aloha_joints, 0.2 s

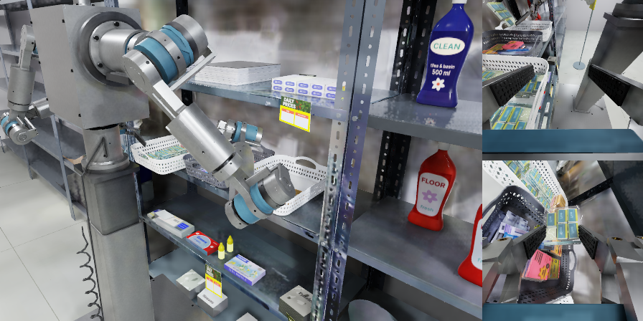R joints 119 -58 -130 -107 62 41 -85, 423 -6 160, 49 79 -37, 52 8 85, 58. L joints 104 74 -98 -118 -80 90 73, 202 219 112, 11 -89 -45, -99 -12 0, 93. Camera -352 -954 551, 65 67 -37, 72 -69 1
[1.824, 1.294, -1.710, -2.059, -1.399, 1.571, 1.282, 1.00, 2.083, -1.016, -2.273, -1.870, 1.081, 0.712, -1.485, 0.62]

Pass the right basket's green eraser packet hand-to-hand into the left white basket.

[1.826, 1.297, -1.707, -2.058, -1.397, 1.571, 1.285, 1.00, 2.108, -0.969, -2.314, -1.853, 1.199, 0.635, -1.606, 0.51]
